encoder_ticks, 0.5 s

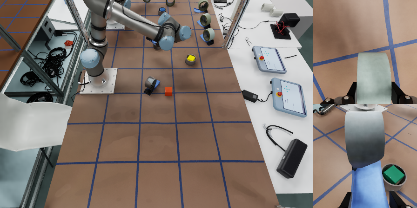R joints 84 -72 98 -79 -59 207, 451 -145 174, -47 58 -67, 73 68 9, 54. L joints -23 -84 -130 -54 78 -100, 324 658 139, 20 -4 -98, 23 97 0, 49. Camera 430 -1154 989, -1 50 -86, 100 0 -1
3003,1231,3165,1152,1382,4406,54,1787,1093,572,1429,2933,912,49

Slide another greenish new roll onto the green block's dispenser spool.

3003,1231,3165,1152,1382,4406,14,1516,1069,635,1452,2963,737,8
